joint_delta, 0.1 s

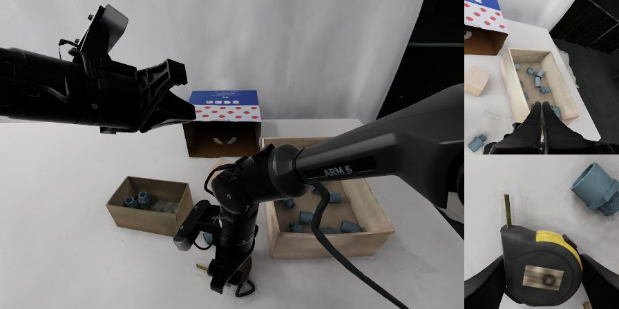R joints 50 108 -60 5 44 -19, 193 -24 28, 0 6 -100, 93 -37 -2, 68. L joints -34 64 -57 -12 27 -29, 255 40 323, 59 -64 -49, -33 -74 58, 0. Camera -33 -29 482, 77 1 -63, 1 -100 -1

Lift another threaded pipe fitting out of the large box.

R509503511499471495459
